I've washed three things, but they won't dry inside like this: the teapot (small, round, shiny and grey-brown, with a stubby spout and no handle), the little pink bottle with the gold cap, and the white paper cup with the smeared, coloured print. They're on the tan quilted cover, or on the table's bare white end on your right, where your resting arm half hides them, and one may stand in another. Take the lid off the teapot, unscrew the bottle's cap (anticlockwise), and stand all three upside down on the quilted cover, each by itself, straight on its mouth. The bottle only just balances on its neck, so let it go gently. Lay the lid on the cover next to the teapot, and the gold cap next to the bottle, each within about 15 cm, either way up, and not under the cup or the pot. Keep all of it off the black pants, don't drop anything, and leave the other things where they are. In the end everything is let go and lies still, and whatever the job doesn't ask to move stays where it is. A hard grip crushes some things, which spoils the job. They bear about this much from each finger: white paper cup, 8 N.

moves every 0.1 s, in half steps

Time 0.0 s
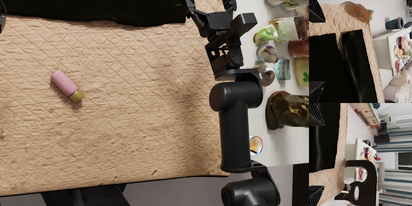C612 R606679316486529595599501514106e616639171 L467680294523561576595500470105e473638166

L508504492499512502460
L518508481499522504460
L532518462498544511463
L549526445495564515477e399460481
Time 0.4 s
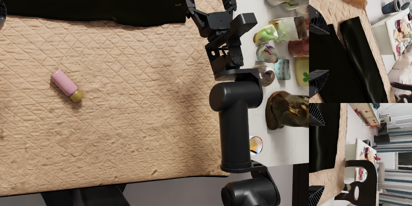C612 R606679316486529595599501514106e616639171 L473681289538562568585505448068e465635164

L551532437494572518493e392452495
L554532432494576518500
L556534431494576518500
L553532436494574520500
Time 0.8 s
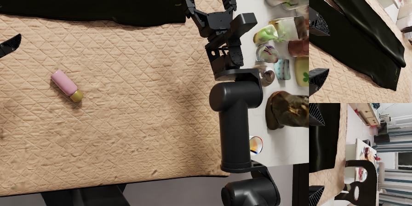C612 R606679316486529595599501514106e616639171 L484687276559571539545511411064e447626167

L554528440496574519500
L554526440496576517500
L552526441496576517500
L552526443496576517500
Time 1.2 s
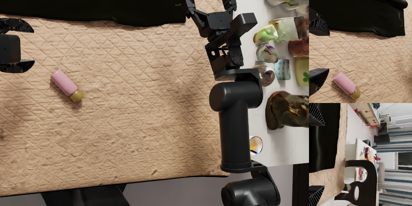C612 R606679316486529595599501514106e616639171 L495692263561579502491510401064e442622179

L554524442496576517500
L555524444498576517500
L554522448497572515500
L552520449497570515500
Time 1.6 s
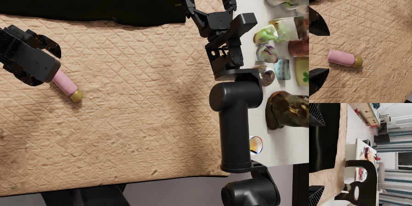C612 R606679316486529595599501514106e616639171 L505697250544585471440503420064e446622192

L539514466498552511500
L528508479499534506500
L510504491499514504500e501492522
L503502497e493490512
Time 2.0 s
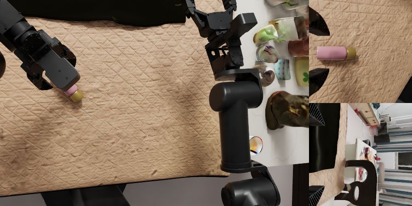C612 R606679316486529595599501514106e616639171 L510699246533586462425500434064e450623199

hold
hold
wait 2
L505514497
L508530492
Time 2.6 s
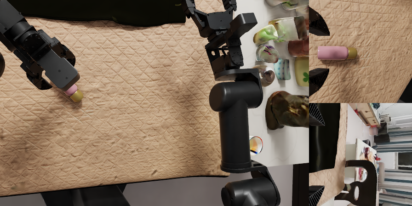C612 R606679316486529595599501514106e616639171 L510700246533587463425500434064e450623199

L515556478
L521572468
L520568464
L518554471
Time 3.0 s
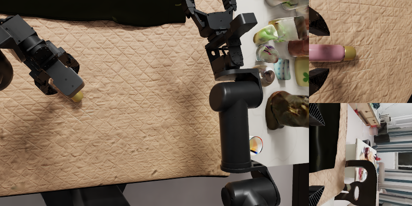C612 R606679316486529595599501514106e616639171 L514712241533587463425500434064e454625199

L512534483
L507520488
L503508493
L501504496
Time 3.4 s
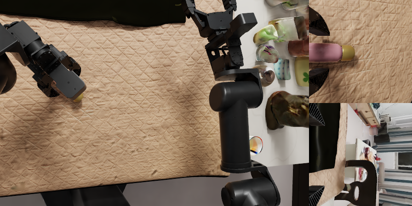C612 R606679316486529595599501514106e616639171 L515716240533587462425500434064e456627198

hold
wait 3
R493492481499496502460 L501500498502502500460
R487486462497492505460 L500500498502502500460
R477472421494486512460e553486430 L500500498500500500466
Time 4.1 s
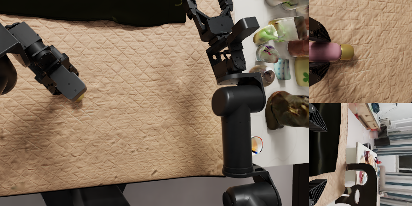C612 R604677310481530594598505518080e619638165 L515716239533587463425500434038e456627198

R466460391493480514467e570474405 L498500500500500500485
R458456372493476512484 L498492500500500500484
R455456369492476516492 L498484500500500500484
R461454369490476517500 L509446502503498495490
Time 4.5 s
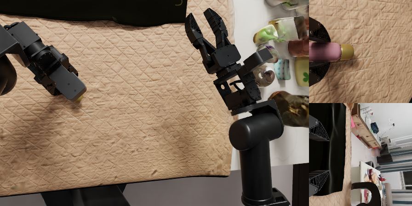C612 R595668286463532587593518533056e630631146 L515713239533587463425500434038e454626197

R463454369490476517500 L515414505504496493490
R461452369492476516500 L541388507513492478490
R463456369491476514500 L563380508523488466490
R463456369491476514500 L577380505525484459490
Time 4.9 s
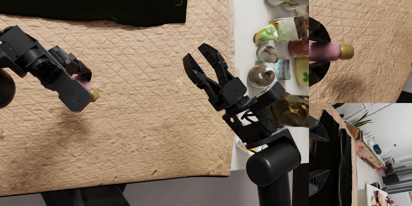C612 R586657260444531577582531547056e636619128 L525692241550583475432520430038e446623188

R461454369490476517500 L583380503527482457490
R461454369490476517500 L583380503529482456490
R461454369491476514500 L582380501529482456490
R457466395491480512500 L581384502527482457490
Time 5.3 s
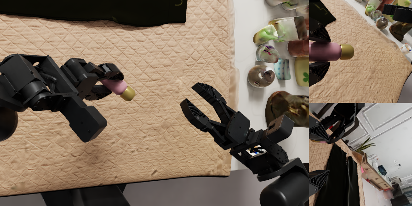C612 R578648235428527564569544558056e639604115 L542668242576565499453553429038e442622176

R451476421493484512500 L579390502525482457490
R455488465496490507500 L556420501517488469490
R460500495497496503500e509510512 L536446498512494481490
R477500505 L515474501506496490490
